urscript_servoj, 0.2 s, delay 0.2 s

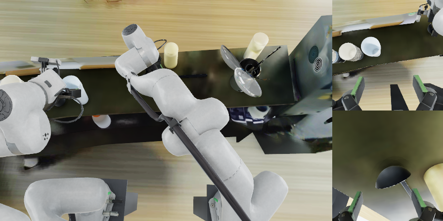R joints 49 57 -22 -65 7 105 -39, 596 58 63, -10 -30 -95, 95 -31 0, 90. L joints 5 -64 6 -162 1 127 11, 348 361 396, 49 0 -87, 0 -100 -1, 91. Camera 14 -11 1188, 33 1 -94, 5 -100 1
servoj([0.8561, 0.9899, -0.3849, -1.1411, 0.1307, 1.8298, -0.6723]) # right
rq_move(1) # right
servoj([0.0882, -1.1109, 0.1023, -2.8201, 0.0234, 2.2229, 0.1909]) # left
rq_move(0) # left

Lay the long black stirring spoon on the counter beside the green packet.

servoj([0.8966, 0.7486, -0.4046, -1.2855, 0.0906, 1.7369, -0.6290]) # right
rq_move(112) # right
